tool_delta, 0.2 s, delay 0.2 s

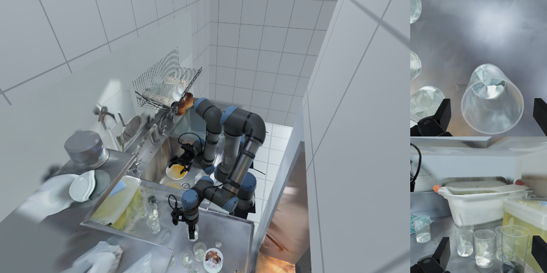R -194 1027 855, -53 0 -85, -85 0 53, 88. L -69 1132 531, 0 100 0, -4 0 100, 87. Camera 1604, 0 66 76, 100 0 0

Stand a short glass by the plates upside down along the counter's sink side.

R500500500500500500500 L500500510500500500496
